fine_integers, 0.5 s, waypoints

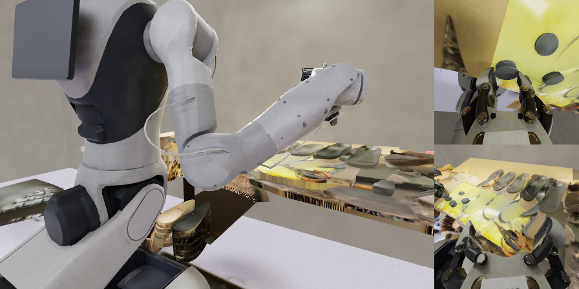R 352 -444 193, 88 37 -30, 37 -93 -5, 126. L 443 55 36, 4 -4 -100, 50 -87 5, 43. Camera -410 -588 235, 83 54 -17, 54 -84 -1
35162,-44381,19280,-23072,-4039,-16750,12620,44259,5511,3649,29937,7947,397,4274

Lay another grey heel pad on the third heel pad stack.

35162,-44380,19280,-23072,-4039,-16750,12620,43982,5509,2305,29721,8955,262,3034
